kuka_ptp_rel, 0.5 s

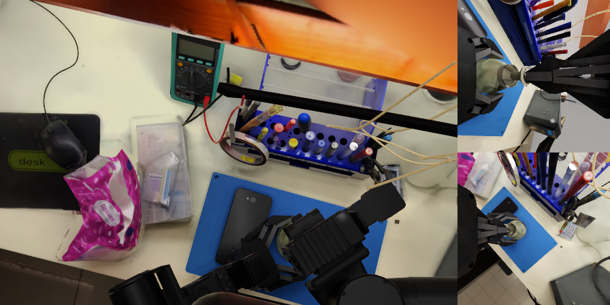R joints -48 -35 106 -132 -131 -58 -83, 212 -62 126, 0 0 -100, -69 -72 0, 0. L joints 19 17 -45 -77 -5 -20 1, 215 -67 28, 62 -72 -31, -76 -65 0, 77. Camera 183 57 1051, 15 4 -99, 25 -97 0

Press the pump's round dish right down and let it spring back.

R: PTP_REL {A1 -3.80, A2 1.21, A3 3.99, A4 -0.01, A5 -5.20, A6 -2.72, A7 4.54}
L: GRIP(36.5)
